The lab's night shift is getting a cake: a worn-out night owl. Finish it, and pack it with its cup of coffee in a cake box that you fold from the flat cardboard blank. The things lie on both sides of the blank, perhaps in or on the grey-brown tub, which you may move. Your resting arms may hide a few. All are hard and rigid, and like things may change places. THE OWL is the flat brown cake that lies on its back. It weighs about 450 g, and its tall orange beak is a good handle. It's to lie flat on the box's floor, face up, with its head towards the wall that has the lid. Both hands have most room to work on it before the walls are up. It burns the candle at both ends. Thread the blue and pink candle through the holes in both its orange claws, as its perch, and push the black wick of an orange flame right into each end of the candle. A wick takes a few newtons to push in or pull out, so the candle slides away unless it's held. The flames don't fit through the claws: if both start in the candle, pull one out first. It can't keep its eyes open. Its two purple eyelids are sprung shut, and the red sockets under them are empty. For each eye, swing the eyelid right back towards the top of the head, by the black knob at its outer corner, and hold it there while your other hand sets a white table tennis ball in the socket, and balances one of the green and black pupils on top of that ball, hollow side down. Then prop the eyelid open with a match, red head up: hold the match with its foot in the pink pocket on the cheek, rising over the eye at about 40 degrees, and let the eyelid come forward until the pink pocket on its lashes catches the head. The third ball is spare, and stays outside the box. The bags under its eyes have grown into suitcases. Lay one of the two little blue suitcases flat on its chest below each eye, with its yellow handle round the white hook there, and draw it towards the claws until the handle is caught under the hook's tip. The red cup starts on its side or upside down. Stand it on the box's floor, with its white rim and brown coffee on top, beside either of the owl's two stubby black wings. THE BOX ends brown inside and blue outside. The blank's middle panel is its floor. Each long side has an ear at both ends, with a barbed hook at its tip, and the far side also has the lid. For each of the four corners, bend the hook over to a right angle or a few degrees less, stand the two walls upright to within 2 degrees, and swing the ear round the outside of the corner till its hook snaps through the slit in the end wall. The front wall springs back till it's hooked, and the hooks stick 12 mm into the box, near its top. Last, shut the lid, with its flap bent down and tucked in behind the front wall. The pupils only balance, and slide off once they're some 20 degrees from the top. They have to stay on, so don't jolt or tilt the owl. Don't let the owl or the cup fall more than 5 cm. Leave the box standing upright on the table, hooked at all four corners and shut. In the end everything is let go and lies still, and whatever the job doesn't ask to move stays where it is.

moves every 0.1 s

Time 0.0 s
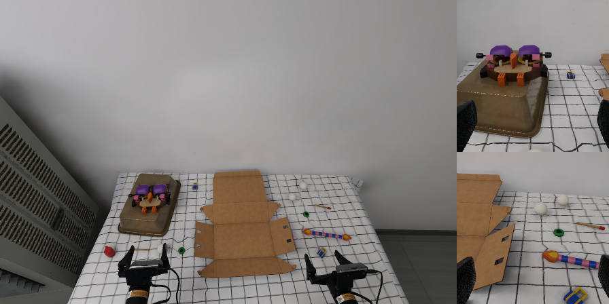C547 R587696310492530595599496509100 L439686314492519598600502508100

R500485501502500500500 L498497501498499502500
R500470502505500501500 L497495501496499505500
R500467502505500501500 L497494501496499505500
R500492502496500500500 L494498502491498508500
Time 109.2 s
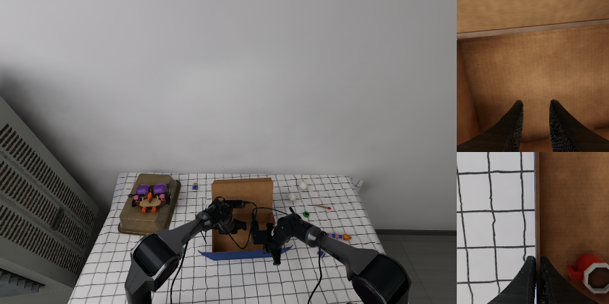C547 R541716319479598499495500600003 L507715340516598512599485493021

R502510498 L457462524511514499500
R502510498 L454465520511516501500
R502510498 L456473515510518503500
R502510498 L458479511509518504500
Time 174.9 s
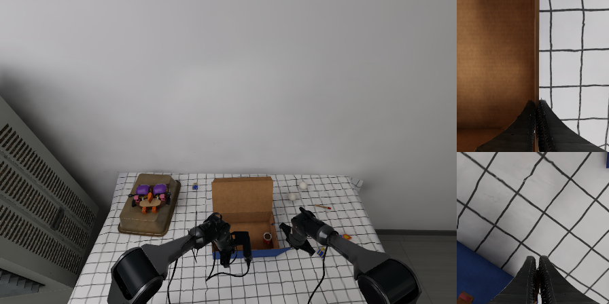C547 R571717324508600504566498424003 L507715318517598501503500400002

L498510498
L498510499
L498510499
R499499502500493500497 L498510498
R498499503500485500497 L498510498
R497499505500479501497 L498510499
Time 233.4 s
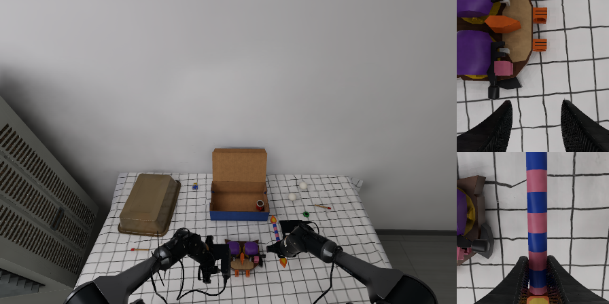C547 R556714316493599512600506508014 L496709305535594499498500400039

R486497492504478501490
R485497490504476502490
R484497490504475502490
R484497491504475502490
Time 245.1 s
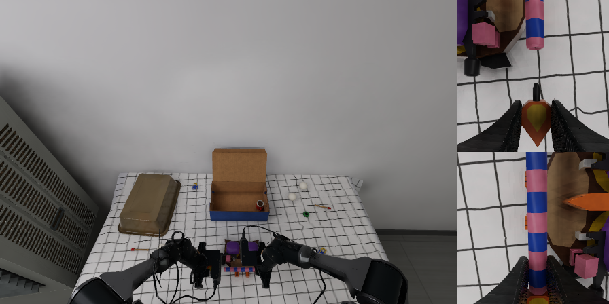C547 R533720303482598501501499600014 L489719303536593498497499400023

R541502499501501501490 L514481502500500496490
R546504498502501501490 L524485504501500493490
R540504498502500502490 L526491503501501492490
R537508499503500502490 L532492504501500490490
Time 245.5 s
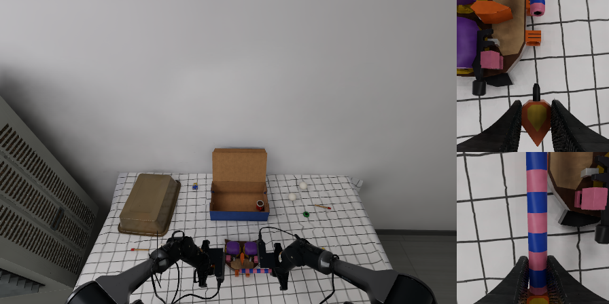C547 R548721302482598502501498600014 L495715303542591497498498400023

R538511499503501502490 L535494505501500489490
R535513499 L534495507502500490490
R534517500500501500490 L524497507502499494490
R531520502499500499490 L513499506502499497490
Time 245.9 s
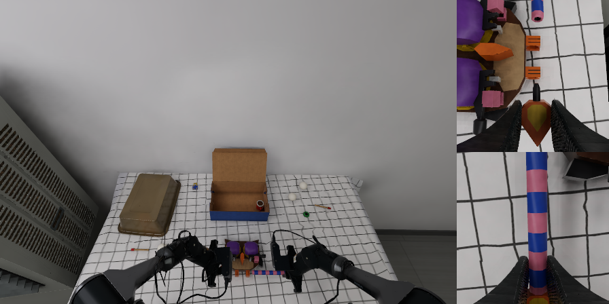C547 R559724302481598504502497600014 L503713303550586497497498400023

R528520502498500498490 L506500505
R521518501498500498490 L504500504
R513517500497501498490 L504501504
R507516499497502498490 L503501504
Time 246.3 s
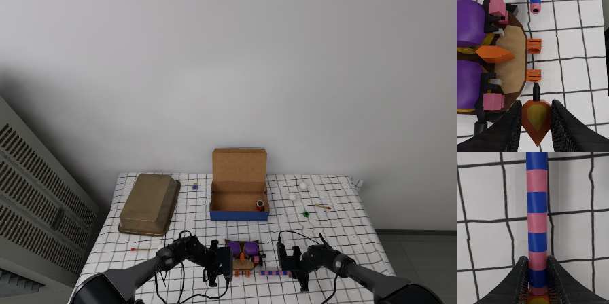C547 R565729303482598502500498600014 L504713303551586497498498400023

R500513499497502499490 L503501504
R495510498 L503501504
R493507498 L503501504
R491506499 L503501504
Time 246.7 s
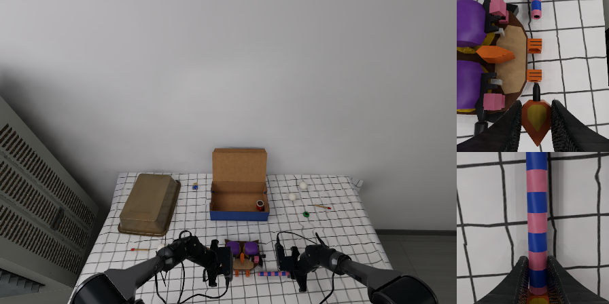C547 R564731302483599501500499600014 L504714303551586497498498400023

R491505500 L503500504
R490504501 L502500502
R490503502
R493503502
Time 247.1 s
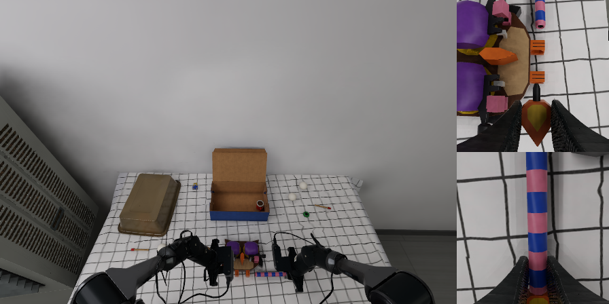C547 R561731302483598500501500600014 L504714304551586498498499400023

R496503502
R498503501
R499503501
R499503502
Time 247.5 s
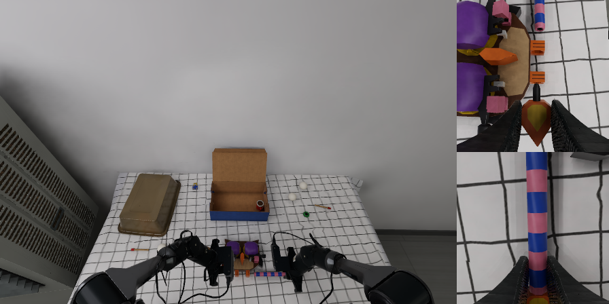C547 R561731302483598500501500600014 L504714304551586498498499400023

R499503502
R500503502
R500503502
R500503502
R499503501
R499503501
R500502501
R500502501
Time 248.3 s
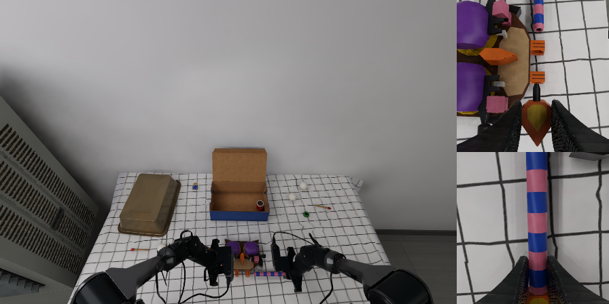C547 R561732302483599500501500600014 L505714304551586498498499400023

R500502501
R500502501
R500502501
hold
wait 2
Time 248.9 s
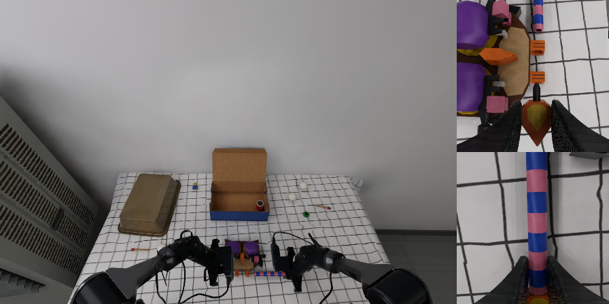C547 R561732302483599500501500600014 L505714304551586498498499400023

hold
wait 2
R497500500
R495500499
R494500499500501500490
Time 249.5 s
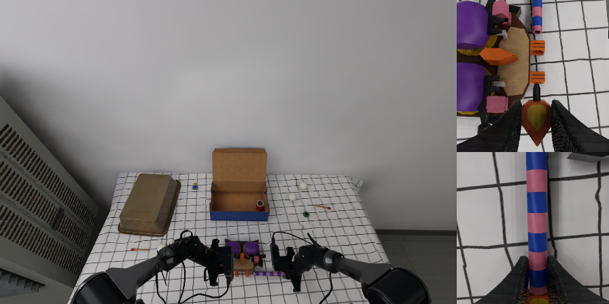C547 R560732302483599500503500600014 L505714304551586498498499400023

R494500499
R494500499
R494500500
R494500500
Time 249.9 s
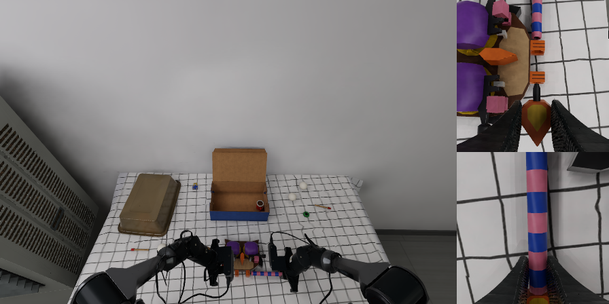C547 R558732302483598500504500600014 L505714304551586498498499400023

R495500500
R495500500
R495500500
R494500500
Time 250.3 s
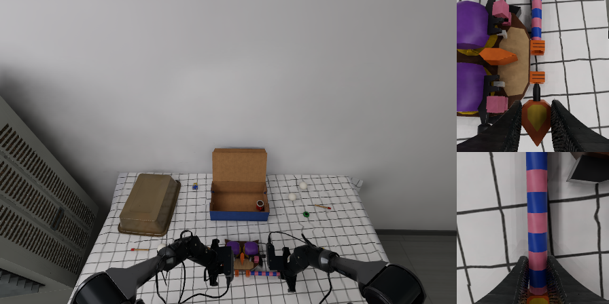C547 R556732302482598500505501600014 L505714304551586498498499400023

R494500500
R493500501
R493500501
R494500501
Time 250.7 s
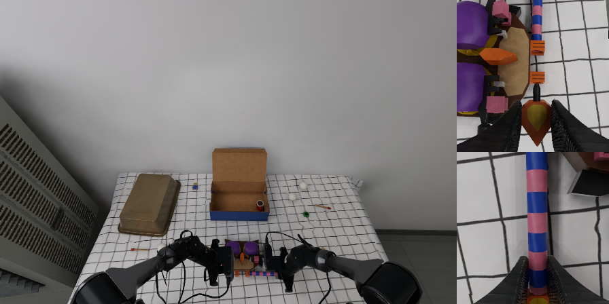C547 R553732302483598500504501600014 L505714304551586498498499400023

R496500501
hold
hold
hold
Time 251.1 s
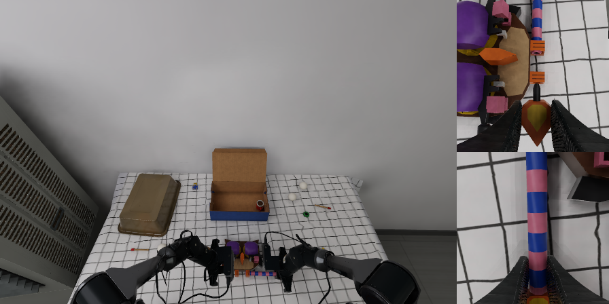C547 R553732302483598500504501600014 L505714304551586498498499400023

hold
hold
hold
hold
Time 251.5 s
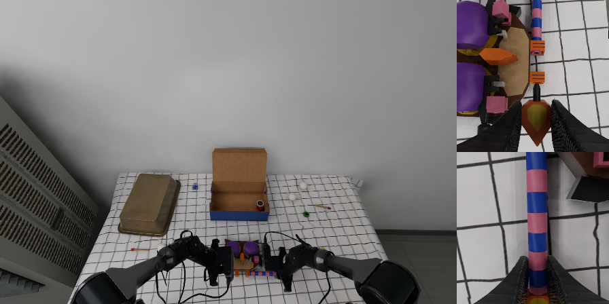C547 R553732303483599500504500600014 L505714304551586498498499400023

hold
R498500499500501501490
R496500499
R495499499
R494499499
R492500499
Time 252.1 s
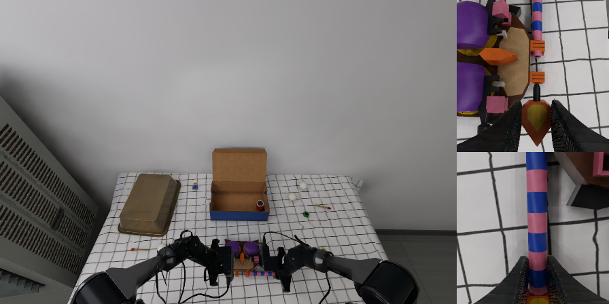C547 R551732302482598501504500600014 L505714304551586498498499400023

R491500499
R492500499
R492500500
R492500500
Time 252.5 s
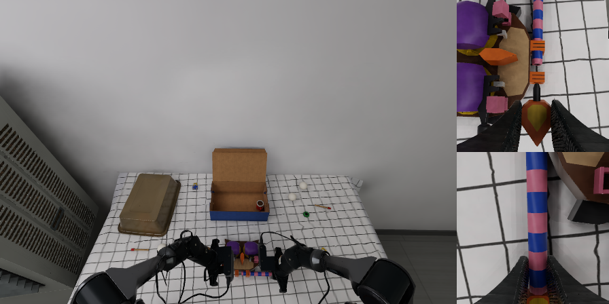C547 R548732302482598500504500600014 L505714304551586498498499400023

R493500500
R494500500
R494500500
R493500500
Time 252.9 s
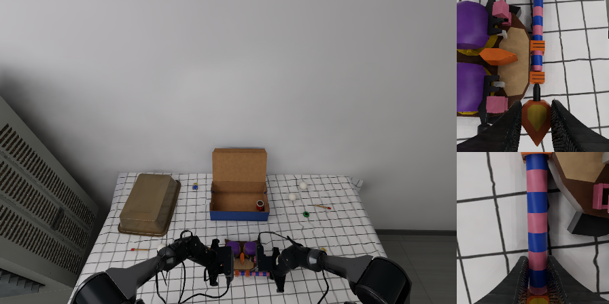C547 R546732302482598501504500600014 L505714304551586498498499400023

R493500500
R493500500
R492500500
R493500500
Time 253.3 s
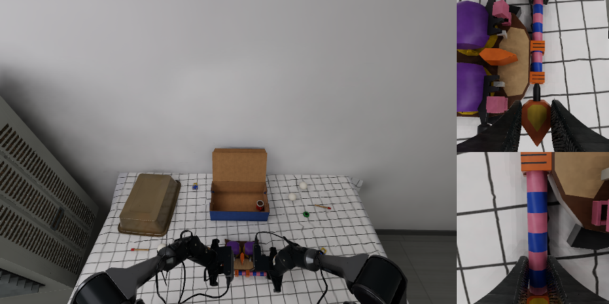C547 R543732303482598501504500600014 L505714304551586498498499400023

R496500500
hold
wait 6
R498499500
R496499500
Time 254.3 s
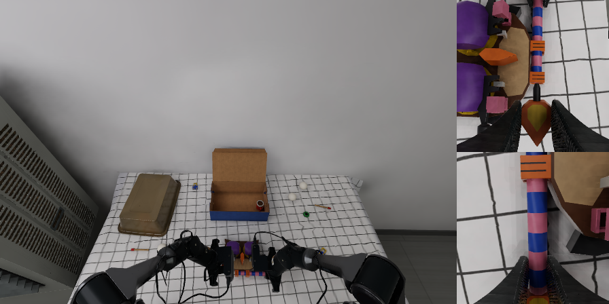C547 R542732303482598501504500600014 L505714304551586498498499400023

R495499500
R494499500
R493499499
R492499499
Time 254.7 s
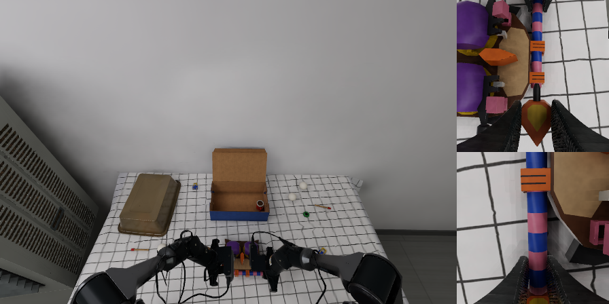C547 R540732303482598501504500600014 L505714304551586498498499400023

R493500500
R493500499
R492499499
R493499499
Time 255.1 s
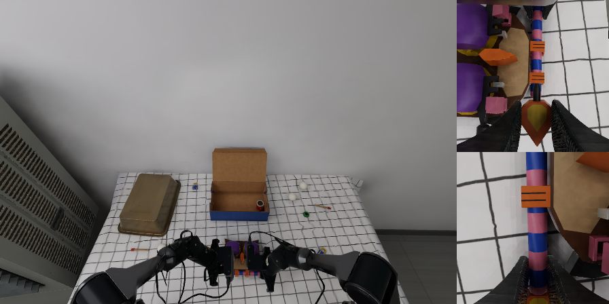C547 R537732303482598501504500600014 L505714304551586498498499400023

R493499499
R493500499
R494500499
R494499499
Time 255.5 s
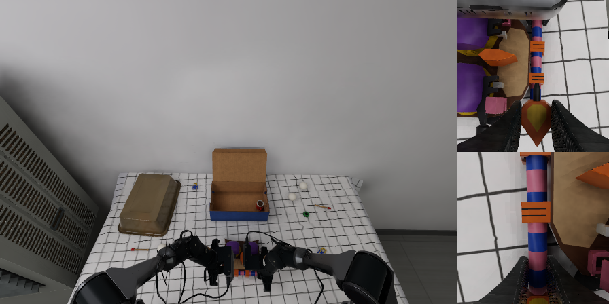C547 R535732303482598501504500600014 L505714304551586498498499400023

R493499499
R494499499
R496500499
hold
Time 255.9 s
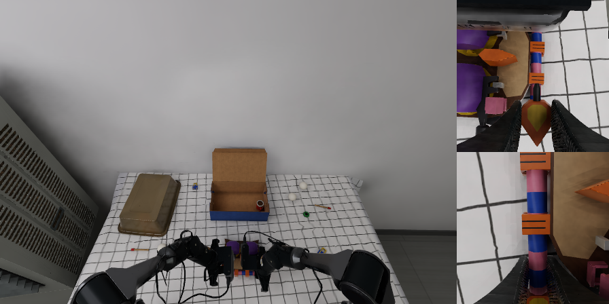C547 R533732303482598501504500600014 L505714304551586498498499400023

hold
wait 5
L490511501500501504490
L479522502500501508490
L472528502501501511490
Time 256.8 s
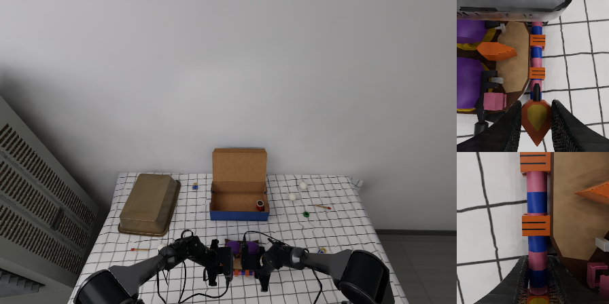C547 R533732303482598501505500600014 L502717304548588498497499400023

L476523501501501509490
L479522499500501508490
L482521498500501507490
L482521498500501507490
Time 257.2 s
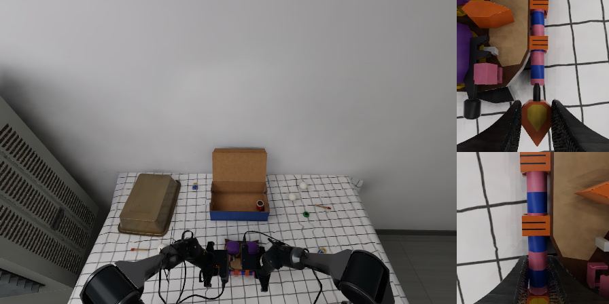C547 R533732303482598501505500600014 L497723305541591498496500400023

L484519498500501507490
L487513498500501505490
L493511498499501503490
L497511497
